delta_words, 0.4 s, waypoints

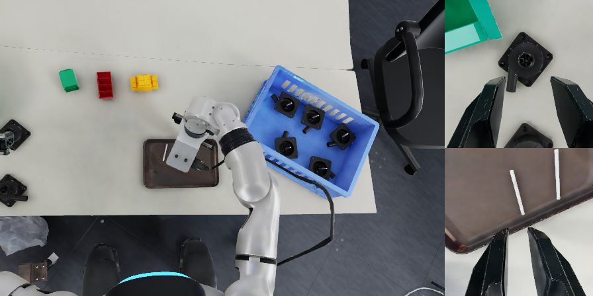R 73 817 192, -7 100 -5, -92 -4 38, 16. L -313 789 177, 0 91 41, 100 0 0, 39. Camera 860, 18 96 21, 98 -18 0

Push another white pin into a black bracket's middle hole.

R left 4 down 1 away 1 tipaway 1 ccw 2 close 1 L right 0 open 2
